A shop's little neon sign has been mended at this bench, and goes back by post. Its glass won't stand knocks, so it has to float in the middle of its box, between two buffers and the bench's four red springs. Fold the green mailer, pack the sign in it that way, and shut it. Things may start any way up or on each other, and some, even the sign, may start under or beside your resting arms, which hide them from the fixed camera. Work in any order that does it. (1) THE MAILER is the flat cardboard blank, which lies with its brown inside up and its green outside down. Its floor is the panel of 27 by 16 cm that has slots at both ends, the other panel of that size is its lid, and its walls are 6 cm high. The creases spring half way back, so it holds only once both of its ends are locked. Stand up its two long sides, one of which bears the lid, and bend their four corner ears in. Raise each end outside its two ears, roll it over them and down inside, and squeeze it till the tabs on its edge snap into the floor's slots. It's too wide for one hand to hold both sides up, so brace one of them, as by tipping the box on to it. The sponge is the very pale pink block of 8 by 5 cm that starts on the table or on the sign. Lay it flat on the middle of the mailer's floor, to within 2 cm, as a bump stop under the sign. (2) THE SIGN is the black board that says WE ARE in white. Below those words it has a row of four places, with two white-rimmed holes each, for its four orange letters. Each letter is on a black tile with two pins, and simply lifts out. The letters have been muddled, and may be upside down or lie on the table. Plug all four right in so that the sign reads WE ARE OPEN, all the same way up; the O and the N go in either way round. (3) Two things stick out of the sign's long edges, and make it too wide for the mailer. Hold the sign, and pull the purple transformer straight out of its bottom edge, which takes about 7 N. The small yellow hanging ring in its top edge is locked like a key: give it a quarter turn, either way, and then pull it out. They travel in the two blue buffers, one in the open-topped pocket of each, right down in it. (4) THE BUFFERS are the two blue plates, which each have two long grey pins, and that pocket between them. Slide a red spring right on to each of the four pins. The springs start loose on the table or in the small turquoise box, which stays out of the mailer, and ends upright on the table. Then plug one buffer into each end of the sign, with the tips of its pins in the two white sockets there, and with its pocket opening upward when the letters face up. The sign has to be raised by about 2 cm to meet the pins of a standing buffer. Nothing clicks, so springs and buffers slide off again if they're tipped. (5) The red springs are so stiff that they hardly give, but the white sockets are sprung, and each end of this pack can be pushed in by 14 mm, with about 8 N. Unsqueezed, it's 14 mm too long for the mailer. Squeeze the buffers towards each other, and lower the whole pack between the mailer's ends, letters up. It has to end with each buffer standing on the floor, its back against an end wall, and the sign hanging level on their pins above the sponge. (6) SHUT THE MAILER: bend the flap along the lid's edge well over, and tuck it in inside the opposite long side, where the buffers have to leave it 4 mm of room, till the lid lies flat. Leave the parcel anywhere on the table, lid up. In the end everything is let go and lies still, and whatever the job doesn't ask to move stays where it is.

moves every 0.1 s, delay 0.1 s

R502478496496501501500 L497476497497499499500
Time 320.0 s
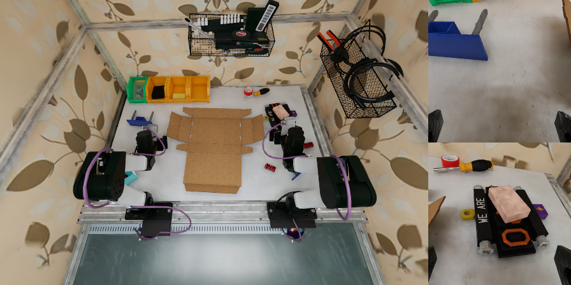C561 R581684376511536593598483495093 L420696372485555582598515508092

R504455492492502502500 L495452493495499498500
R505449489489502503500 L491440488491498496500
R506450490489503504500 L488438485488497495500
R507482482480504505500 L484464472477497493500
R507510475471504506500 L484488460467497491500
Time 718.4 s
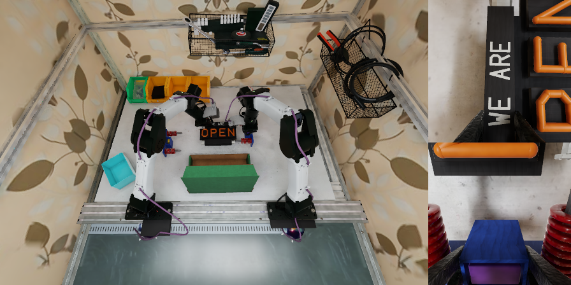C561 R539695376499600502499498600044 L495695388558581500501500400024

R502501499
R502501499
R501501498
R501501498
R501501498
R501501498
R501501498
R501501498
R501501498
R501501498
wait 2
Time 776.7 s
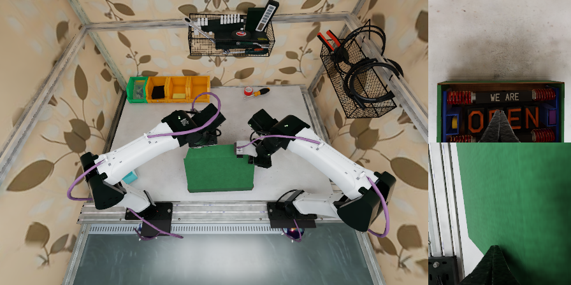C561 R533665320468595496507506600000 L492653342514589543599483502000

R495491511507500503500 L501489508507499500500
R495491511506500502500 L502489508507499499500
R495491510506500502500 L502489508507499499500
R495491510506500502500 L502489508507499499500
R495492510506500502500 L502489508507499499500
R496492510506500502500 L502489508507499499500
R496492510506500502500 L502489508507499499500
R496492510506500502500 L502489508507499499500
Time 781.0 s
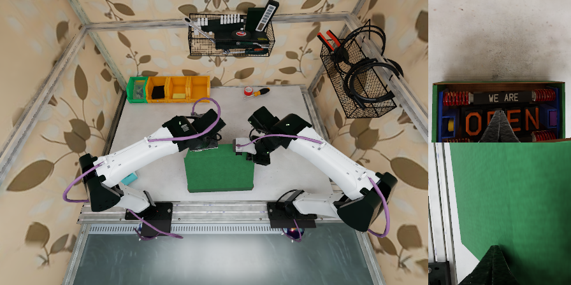C561 R531663322465594501506501600000 L493656342516588545598481502000

L495546478476505505500
L494548473474507506500
L494548466474507506500
L494546462475507506500
L493544459476506505500
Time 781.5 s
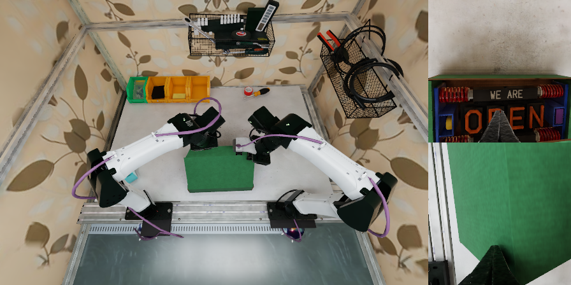C561 R531663323466594502507501600000 L493664342516593534598482504000

L491541458476506505500
L491535463479505505500
L493526472483504504500
L494520479487503503500
L495517483489502503500
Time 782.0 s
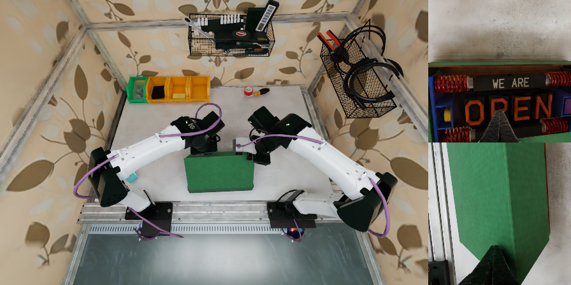C561 R531663323466594502507501600000 L493669338516595525598483503000

L495517483489502503500
L496516486490502502500
L497514488491502502500
L498513490492502501500
L500512492493502500500
L500511492493502500500
L500512491493502500500
L499512491493502501500
L499512491493502501500
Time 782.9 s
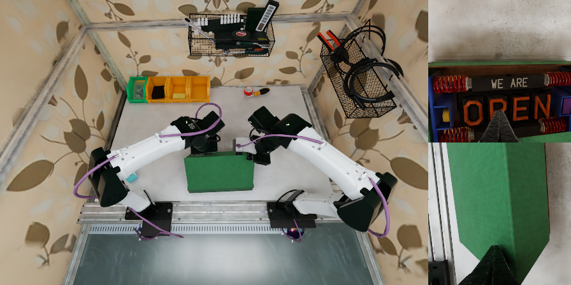C561 R531663323466594502507501600000 L493669338517595525598482503000

L499512491493502501500
L499512491493502501500
L499512491493502501500
L499512491493502501500
L499512491493502501500
L498512491493502501500
L498511491494501501500
L498510492495501502500
L497509492496501502500
L497509492496501502500
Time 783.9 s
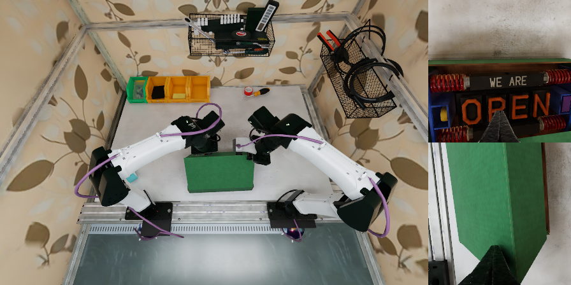C561 R531663323466594502507500600000 L494670338518596523598481503000

L497508492496501502500
L497508492496501502500
L497508492496501502500
L497508492496501502500
L497508492496501502500
L497508493496501502500
L496507495497500502500
L496505497
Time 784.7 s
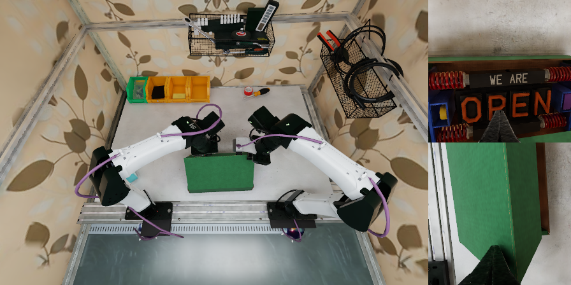C561 R531663323466594502507500600000 L494671337518596521598481503000

L496503497
L496503498
L496503498
L496503498
L496502498
L496502499
L496502499
L496502499
L496502499
L496502499
L496502499
L496502499
L496502499
L496502499
L496502499
L496502499
L496502499
L497502499
L497502499
L497501499
L497501499
L497501500
L497501500
L497501500
L498501500
L497501500
L497501500
L497501500
L498501500
R499505506 L497508504493501501500
R498509512 L496515508487502501500
R497514517 L496521511481504500500
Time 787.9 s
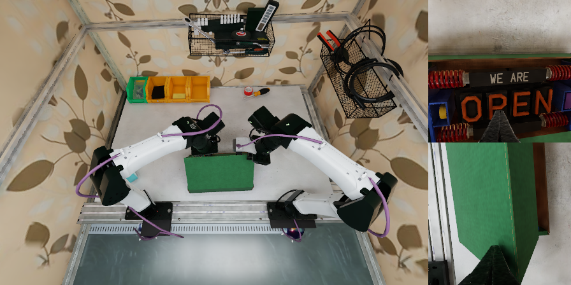C561 R531663323466594502507500600000 L493672337518597518598482503000

R496518520 L498520511478505499500
R497522520 L503513509480506496500
R497523518 L506508508482507495500
R498524517 L507507507484507494500
R499526515500497499500 L507507507485506494500
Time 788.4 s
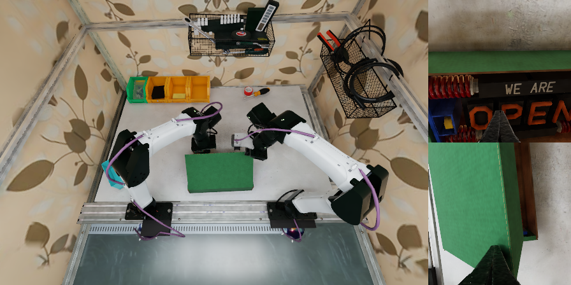C561 R530666330465593504509499600000 L491685340514599490599487506000

R501524510499497499500 L506502506490505494500
R501525508498497498500 L506500506492504495500
R502524507498497498500 L505498505495503495500
R502525506498498498500 L505498505495503496500
R502523505498498498500 L504496505496502496500
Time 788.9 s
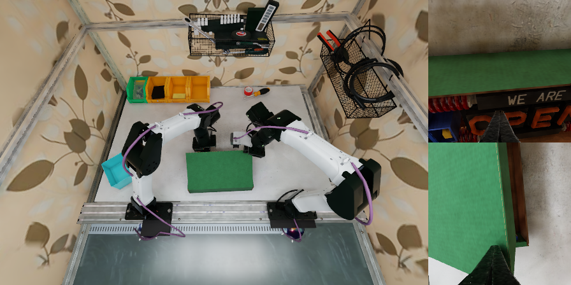C561 R529670334464593504508498600000 L491690341515596475599486504000

R503522504498498498500 L504495504497502496500
R503522503497498498500 L504494504497501496500
R503523504497498498500 L503495504496501496500
R503524504497498497500 L503497504496501496500
R503523503498498497500 L503496504496501496500
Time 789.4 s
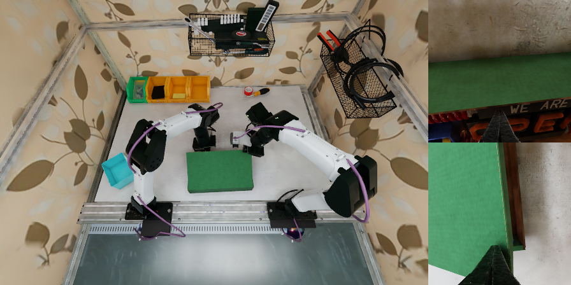C561 R529672336463593504508498600000 L491693342515594470599485503000

R503520502498499498500 L503493504498501497500
R504518500498499498500 L504492505
R504517500498499497500 L504492505
R504516499498499497500 L504492505
R504516499498499497500 L504492506
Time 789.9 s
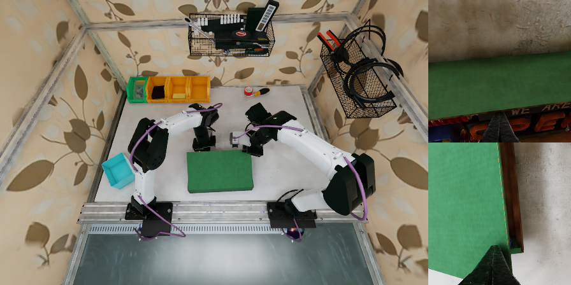C561 R529674337463593504507498600000 L491694341516593466599485503000

R504516499498499497500 L503492506
R504516499498499497500 L504492505
R504516499498499497500 L504491505
R504515499498499497500 L504491506
R505511498498499497500 L504492506
R505509498498499497500 L504492506
R505509498498500497500 L504491506502501498500
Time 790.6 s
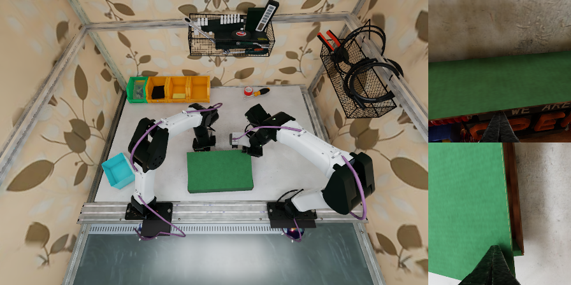C561 R529676337463593504507498600000 L491694341516593466599485504000

R505509498498500497500 L504492506
R505509498498500497500 L504492506502501498500
R505509498498500497500 L504492506502501497500
R505509498498500497500 L504492506502501498500
R505509498497500497500 L504492506502501498500
R505509498497500497500 L504492506
R505508498498500497500 L504492506
R505508498498500497500 L504492506502501498500
R505508498498500497500 L504492505502500498500
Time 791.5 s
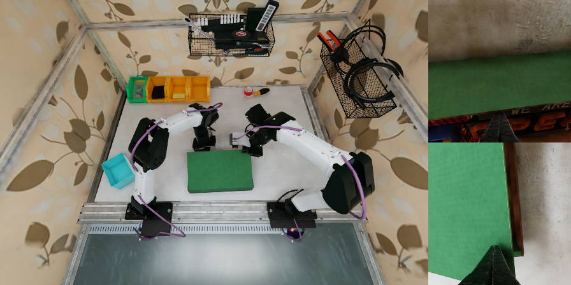C561 R529676337463593504506498600000 L491694341516593466599485503000

R505506498498501497500 L503493505
R504502499 L501496503
R504500499 L500497501
R504499499 L500497501
R504500499 L500497501
R504500499 L500497501
R504499499 L500497501
R504499499 L500497501
R504499499 L500497501
R504499499 L500497501
R504499499 L500497501
R504499499 L500497501
R504505501 L501497501
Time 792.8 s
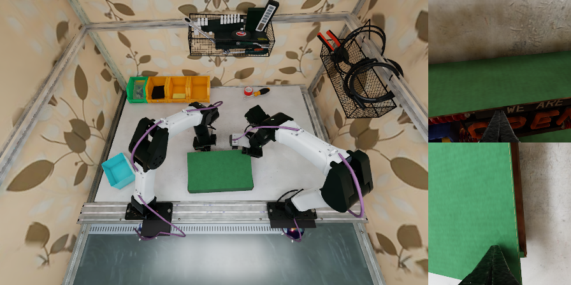C561 R529678337464593502506500600000 L492693342516593467599484503000

R503510503 L502498501499500499500
R503514504 L502498501
R501517507 L502499500
R500518509501499500500 L501501498
R499517510 L500502498
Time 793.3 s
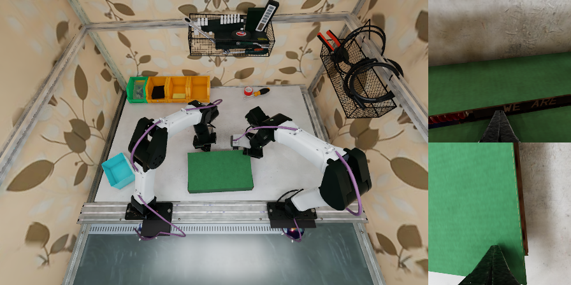C561 R531682337466594501508502600000 L492691344518593468598482503000

R498513508502498501500 L500503499
R498509507502498501500 L500504499497501501500
R497506506502498501500 L499503502499500501500
R497504505502498501500 L499503505501500502500
R497504505 L498504509503499502500
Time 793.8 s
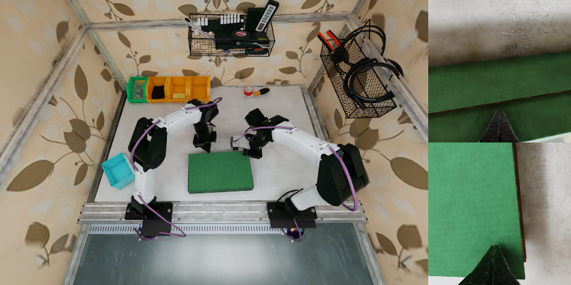C561 R531686339466594501507502600000 L492690345519593468598481503000

R497505505 L498503514506499502500
R497509505 L494498520510498502500
R497514505 L490493526513497502500
R497516505 L484484533518497502500
R497517505 L480474539522496501500
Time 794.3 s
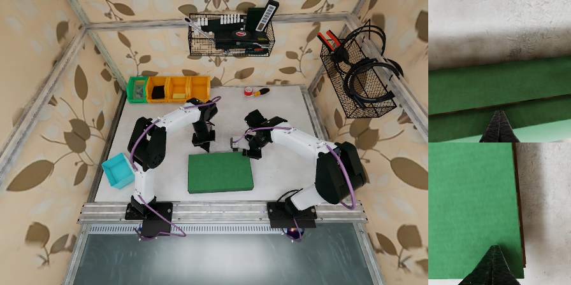C561 R531689339467594501507502600000 L490690347518594470598483504000

R497513505 L482471537523497501500
R499510502501499500500 L488478529519499500540
R501508500500499499500 L495488521513500501540
R502509499 L499497515509501501540
R504511497499499497500 L501500514508500501522
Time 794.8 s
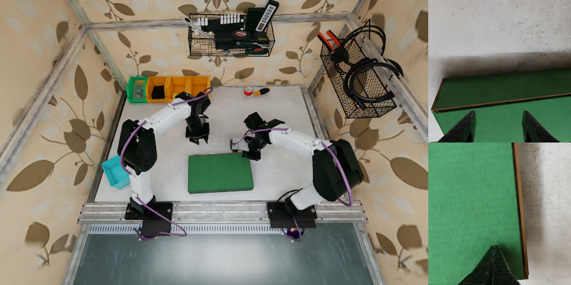C561 R531693340467594500507502600000 L485682353518597484598482505040

R500505500501499499500 L501500513507500501517
R496498504502499502500 L501500513507500501507
R499484504502499502500 L501500513507500501500
R502469504502499502500 L501500513507500500500
R504459504502499503500 L501500513507500500500
